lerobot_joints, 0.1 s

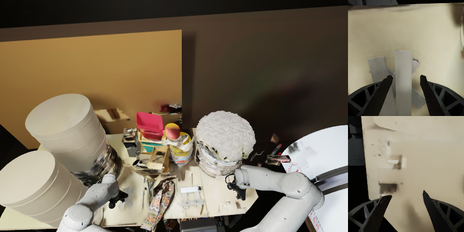R joints 44 -43 -85 -108 44 16 35, 340 -329 99, 0 0 -100, 100 -1 0, 50. L joints 146 31 -104 -89 61 -47 -3, 368 425 90, 0 0 -100, 9 100 0, 44. Camera -63 68 1275, 70 -4 -71, -9 -100 -3
{"right_j1.pos": 44.1, "right_j2.pos": -43.4, "right_j3.pos": -85.1, "right_j4.pos": -107.6, "right_j5.pos": 44.3, "right_j6.pos": 15.9, "right_j7.pos": 35.3, "right_grip.pos": 61, "left_j1.pos": 145.7, "left_j2.pos": 30.6, "left_j3.pos": -104.1, "left_j4.pos": -89.0, "left_j5.pos": 61.0, "left_j6.pos": -47.5, "left_j7.pos": -3.3, "left_grip.pos": 53}

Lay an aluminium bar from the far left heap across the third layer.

{"right_j1.pos": 44.1, "right_j2.pos": -43.3, "right_j3.pos": -85.1, "right_j4.pos": -107.6, "right_j5.pos": 44.3, "right_j6.pos": 15.9, "right_j7.pos": 35.3, "right_grip.pos": 61, "left_j1.pos": 146.9, "left_j2.pos": 31.3, "left_j3.pos": -104.4, "left_j4.pos": -88.2, "left_j5.pos": 60.8, "left_j6.pos": -46.6, "left_j7.pos": -2.8, "left_grip.pos": 52}
